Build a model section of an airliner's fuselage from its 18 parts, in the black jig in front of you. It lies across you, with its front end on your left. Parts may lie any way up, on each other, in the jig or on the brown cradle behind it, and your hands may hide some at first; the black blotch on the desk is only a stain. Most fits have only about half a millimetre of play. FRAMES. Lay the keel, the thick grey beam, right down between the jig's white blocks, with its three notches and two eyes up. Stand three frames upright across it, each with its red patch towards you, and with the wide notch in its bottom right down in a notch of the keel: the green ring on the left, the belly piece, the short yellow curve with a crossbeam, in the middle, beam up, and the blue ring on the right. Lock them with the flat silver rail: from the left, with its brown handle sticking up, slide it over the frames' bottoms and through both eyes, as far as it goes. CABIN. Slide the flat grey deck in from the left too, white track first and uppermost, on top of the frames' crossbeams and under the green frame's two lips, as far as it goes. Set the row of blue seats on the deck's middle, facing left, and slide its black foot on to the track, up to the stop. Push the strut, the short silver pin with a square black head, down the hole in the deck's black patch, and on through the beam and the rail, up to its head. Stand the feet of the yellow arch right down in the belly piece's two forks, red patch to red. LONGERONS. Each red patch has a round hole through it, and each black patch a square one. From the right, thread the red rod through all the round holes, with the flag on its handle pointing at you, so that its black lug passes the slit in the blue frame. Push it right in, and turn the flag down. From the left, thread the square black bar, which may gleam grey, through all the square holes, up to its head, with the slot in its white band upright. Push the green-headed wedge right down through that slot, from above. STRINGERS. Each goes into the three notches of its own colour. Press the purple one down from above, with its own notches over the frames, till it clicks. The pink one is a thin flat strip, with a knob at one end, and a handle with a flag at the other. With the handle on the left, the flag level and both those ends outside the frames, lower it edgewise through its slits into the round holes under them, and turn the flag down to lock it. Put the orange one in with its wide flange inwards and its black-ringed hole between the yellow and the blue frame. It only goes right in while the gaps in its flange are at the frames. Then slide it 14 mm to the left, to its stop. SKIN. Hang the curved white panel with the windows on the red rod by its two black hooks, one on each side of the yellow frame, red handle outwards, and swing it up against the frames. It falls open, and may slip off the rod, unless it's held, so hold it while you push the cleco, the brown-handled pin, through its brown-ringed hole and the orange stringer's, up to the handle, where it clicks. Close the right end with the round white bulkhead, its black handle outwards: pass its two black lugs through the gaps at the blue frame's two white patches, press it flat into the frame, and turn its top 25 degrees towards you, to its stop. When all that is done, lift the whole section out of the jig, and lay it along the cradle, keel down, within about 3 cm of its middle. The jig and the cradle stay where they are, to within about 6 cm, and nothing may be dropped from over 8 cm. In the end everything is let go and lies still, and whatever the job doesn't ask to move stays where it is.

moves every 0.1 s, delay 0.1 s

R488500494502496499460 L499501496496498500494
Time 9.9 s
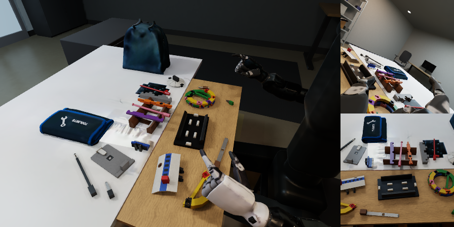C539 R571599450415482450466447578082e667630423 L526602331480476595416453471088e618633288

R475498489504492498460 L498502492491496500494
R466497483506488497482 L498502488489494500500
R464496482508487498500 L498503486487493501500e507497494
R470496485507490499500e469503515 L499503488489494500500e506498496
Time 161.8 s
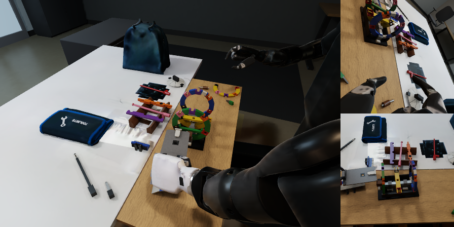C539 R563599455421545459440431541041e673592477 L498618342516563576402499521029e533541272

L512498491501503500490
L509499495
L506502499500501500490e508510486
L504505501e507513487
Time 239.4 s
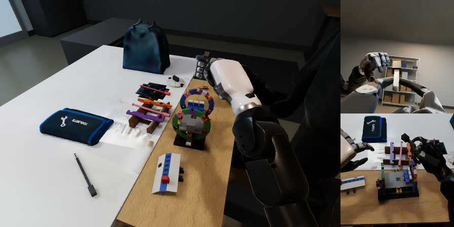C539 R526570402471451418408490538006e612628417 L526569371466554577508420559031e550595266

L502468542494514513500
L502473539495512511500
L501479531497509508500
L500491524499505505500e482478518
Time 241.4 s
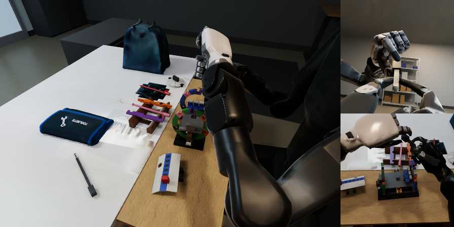C539 R526570402471451418408490538006e612628417 L524565398472556578534430563031e529579287

L500498499
hold
hold
hold
L500499500500500500466
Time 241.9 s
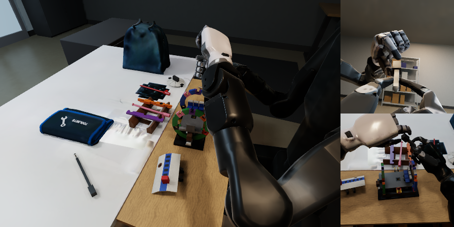C539 R526570402471451418408490538006e612628417 L524564398472556578534430563032e529578287

L500500500500500500466
L500500500500500500491
L500500500500500500491
L500500500500500500491
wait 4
R500500500500500500527
R500500500500500500527
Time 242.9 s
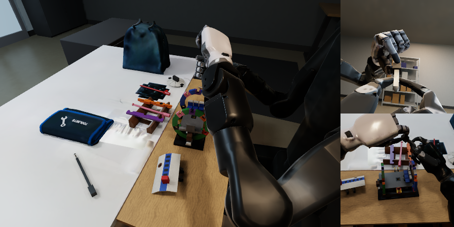C539 R526570402471451418408490538010e612628417 L524564398472556578534429562014e529578287

R500500500500500500516
hold
hold
hold
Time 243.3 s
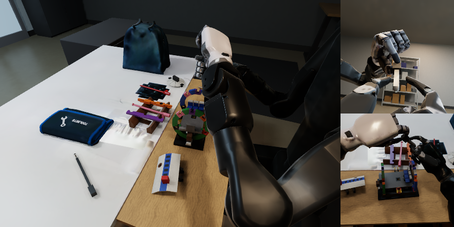C539 R526570402471451418408490538024e613629419 L524564398472556578534429562014e529578287

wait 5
R504507511
R508513523
R512519532505503499500e523503538
R514520533509505499500e528501546
R510516522509504499500 Le498492498
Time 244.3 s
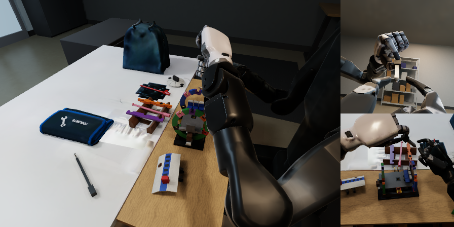C539 R529574410470452417409489539024e617629424 L524564398472556578534429562014e529578287

R512513518511506499500 Le498491497
R515511518515508499500e526495537
R519512522518509499500e532492544
R520514525520509499500
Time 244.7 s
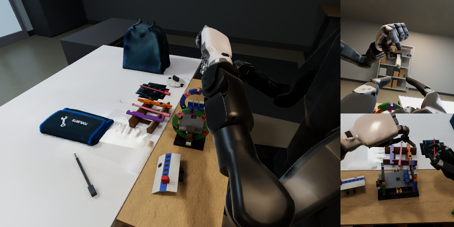C539 R535579419461468414413482546024e627628438 L524564398472556578534430563014e529576286

R520514523520509499500 L499507500496499501491
R520513523519510499500 L497513499492498502491
R520512524519510500500e535486531 L496520499488497503491
R520512524518510500500e535484531 L496524498486497503491
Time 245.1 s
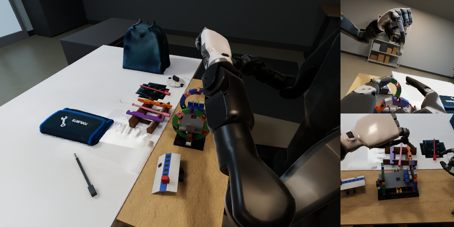C539 R542584428449490415420469552024e639625450 L523569398470562572533436569014e528574286

R520515523519509498500 L496527498484497504491e495481502
R520515522519509498500 L496528498483497505491e494480505
R520513522519510499500 L495528498482496505491
R520512523518510499500 L495526499483496505491
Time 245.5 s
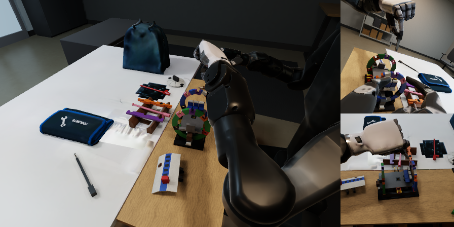C539 R547588435439510421426458552024e649620457 L521579397464574557532453582014e526570287

R520512522518509499500 L496527499483497505491
R520512523518510499500 L497527501483497504491
R520512522518510499500 L497527501483497504491
R519512520516509499500e529486506 L497525502484498504491
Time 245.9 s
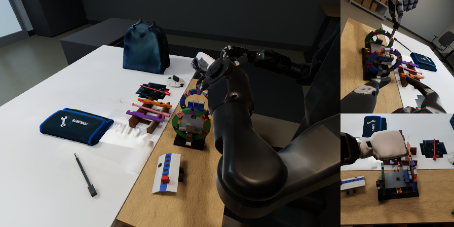C539 R554593444429528435433445550024e660616460 L519590395457583535529476593014e524565292

R514509513510505499500e521489505 L498516502490499503491
R512508510509504499500 L498512502493499502491
R510506510509504500500 L498512501493499502491e497490511
R510505510508504500500 L498512501493499502491e497490511
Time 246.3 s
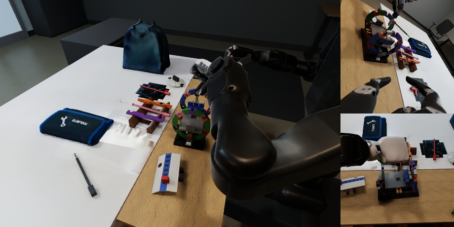C539 R559596450424538448437437545024e668613462 L519598395454586521528491596014e523563297

R508505509507504499500 L497508501494499502491
R505503505504502499500 L498504501497499501491
R504501503503502500500 L499505501
R504501505504502500500 L499508500498499500491
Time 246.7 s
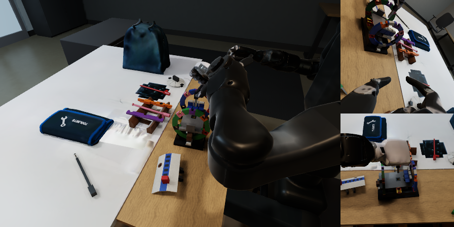C539 R561598453422542453439434543024e671611462 L518600395452586517527496596014e522561300

R505502505504502500500 L499510500
R505502505505502500500 L498510500
R505503505505503500500 L498510500498499500491
R503501504503502500500 L499508500e499498503
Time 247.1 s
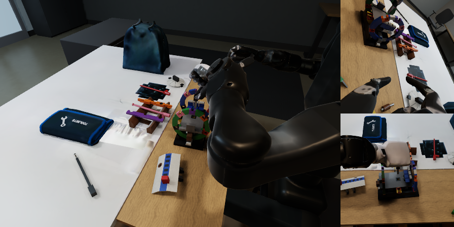C539 R563599455421545458440432541024e673611461 L518602395452586515527498596014e522562300

L499504501
L499502500
hold
hold
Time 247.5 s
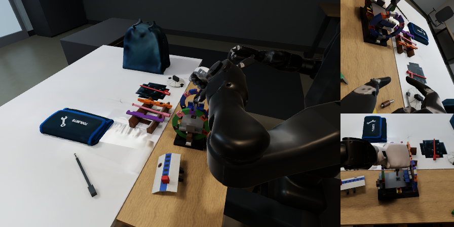C539 R563599455421545459440431541024e673610461 L518604395452587513526499597014e522562301

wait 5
L500503500
L500506500
L501507500
L501508500
L501509500
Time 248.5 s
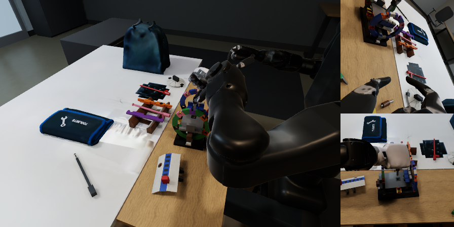C539 R563599455420545459440431541024e674610461 L518605395451586514526499597014e522563301

L500508500
L500509500
L500509500500499500491
L501508499
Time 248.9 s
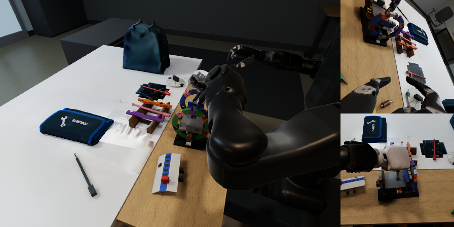C539 R563599455420545459440431541024e674610461 L517608395451586514526499597014e522564301

L502506499
L501503499
L501502500
hold
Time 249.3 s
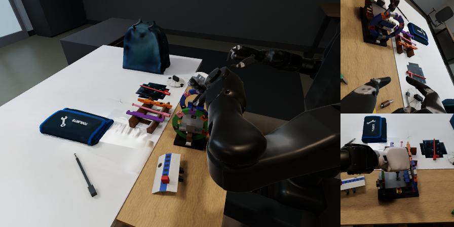C539 R563599455420545459440431541024e674610461 L517609395451586514525499597014e522565301

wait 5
L501501501
L501502500
L502503500
L501504500
L501504500
L500504500
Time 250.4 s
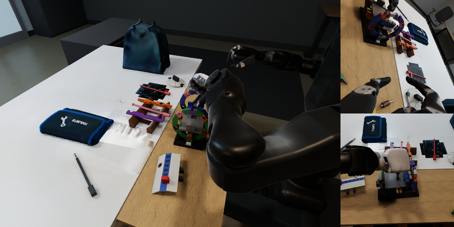C539 R563599455420545459440431541024e674610461 L518610395451586514525499597014e522566301

L500503500
L501503500
L500503500
L500503500
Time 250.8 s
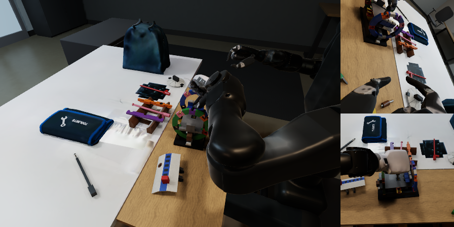C539 R563599455420545459440431541024e674610461 L518612395451586513525499597014e522567301

L500502501
L500502501
L500502501
L499502500
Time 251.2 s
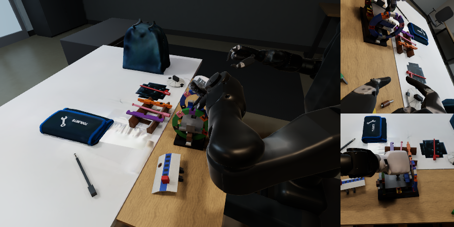C539 R563599455420545459440431541024e674610461 L518613395451586513525499597014e523568301

L499502500
L500503500
L500503500
L500503500
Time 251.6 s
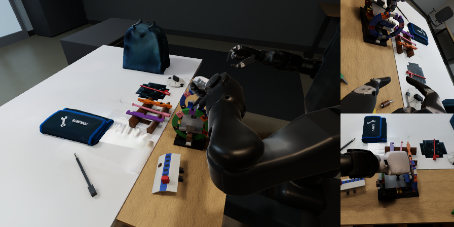C539 R563599455420545459440431541024e674610461 L518613395451586514525499597014e523568301

L500503500
L500504500
L500504499
L500505499
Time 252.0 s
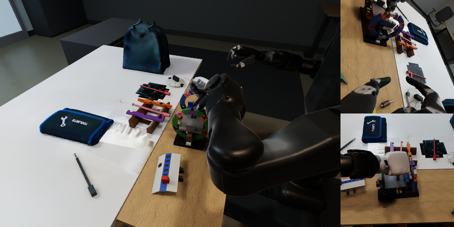C539 R563599455420545459440431541024e674610461 L518614396451586514525499597014e523569301

L500507499
L501508499
L501508499
L501506500
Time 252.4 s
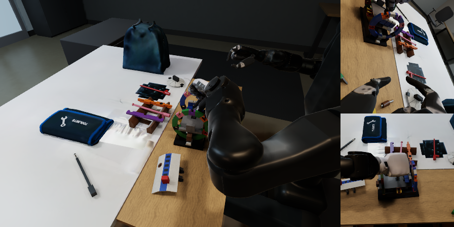C539 R563599455420545459440431541024e674610461 L518616395451586513525499597014e523570301

L500506500
L500506500
L501506500
L501505500
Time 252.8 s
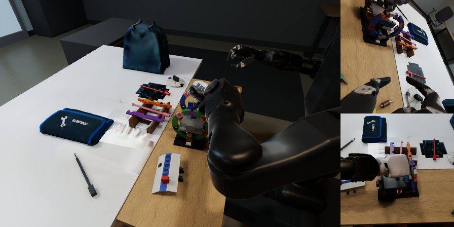C539 R563599455420545459440431541024e674610461 L518618395451586513525499597014e523571301

L501505500
L500505500
L500506500
L501506500
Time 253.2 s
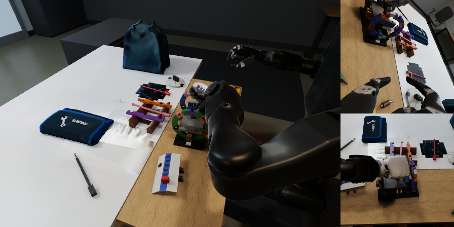C539 R563599455420545459440431541024e674610461 L517619395451586514525499597014e523572301

L501506500
L500505500
L500505500
L501505500
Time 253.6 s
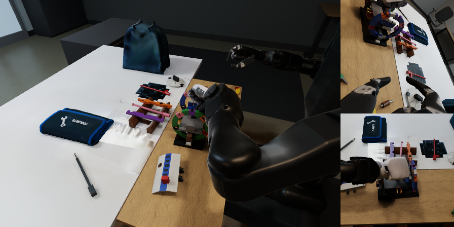C539 R563599455420545459440431541024e674610461 L518621395451586513525499597014e524573301

L501506500
L501504500
L501502500
hold
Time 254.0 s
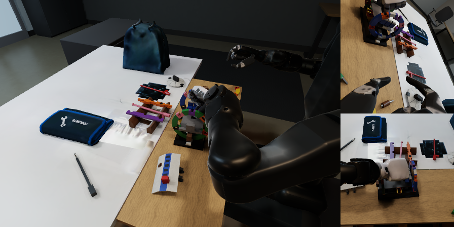C539 R563599455420545459440431541024e674610461 L518622395451586514525499597014e524574301

hold
L500502500
L500503500
L501504500
L501505500
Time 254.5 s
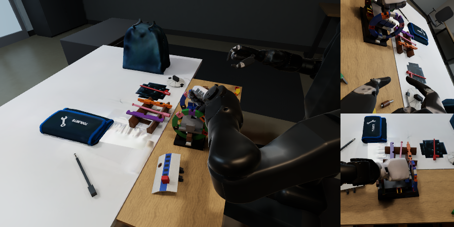C539 R563599455420545459440431541024e674610461 L517622396451586514525499597014e524574301

L501506499
L500500500
hold
hold
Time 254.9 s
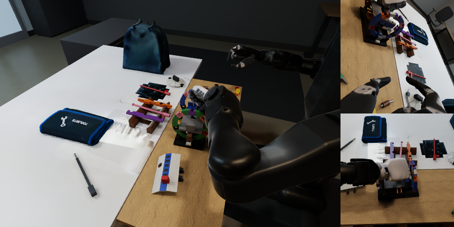C539 R563599455420545459440431541024e674610461 L517622396451586514525499597014e524574301

hold
hold
L500500500500500501518
L500500500501500501518
L501500500500500500513
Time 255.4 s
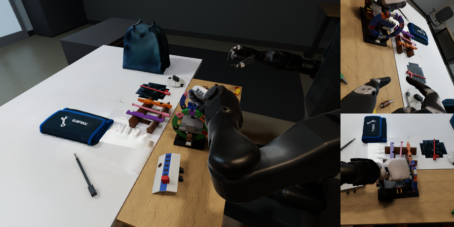C539 R563599455420545459440431541024e674610461 L517622396451586514525499597021e524574301

hold
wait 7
R504506503500499496509 L499486500
R508512506500498491509 L499472500
R513519510500497486506 L501460501505500498500
